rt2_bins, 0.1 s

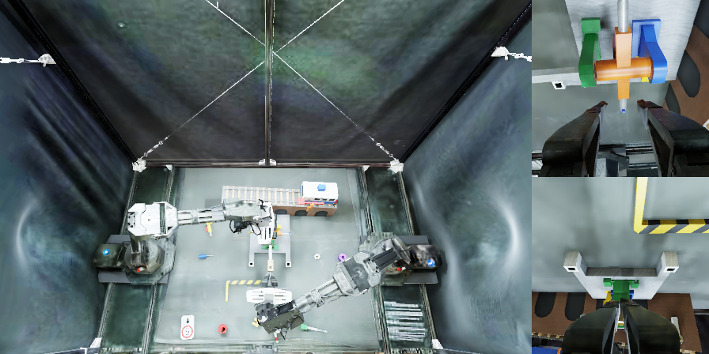R -73 -10 92, 71 -3 -71, 3 100 -2, 0. L 82 -28 129, -1 -26 -97, 100 -1 -1, 28. Camera -228 7 1228, 44 0 -90, 0 -100 0

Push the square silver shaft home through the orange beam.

0 130 128 128 128 128 128 255 128 128 128 128 128 128 139
